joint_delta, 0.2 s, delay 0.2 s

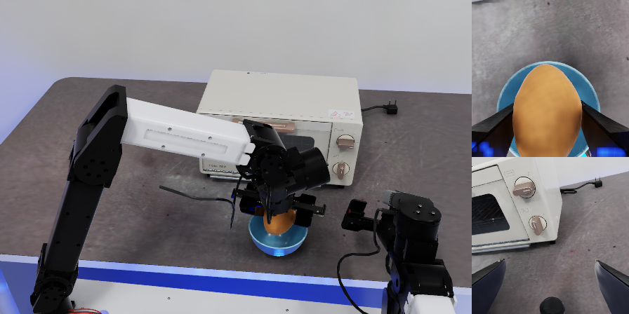R joints 2 -1 0 -11 -9 14, 236 -272 108, 96 17 -22, 11 -96 -26, 88. L joints -71 114 92 -53 -24 -56, 209 -86 88, 47 -9 -88, -20 -98 -1, 58. Camera -485 -78 734, 80 9 -59, 11 -99 0

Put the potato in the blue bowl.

L499509464541498497460
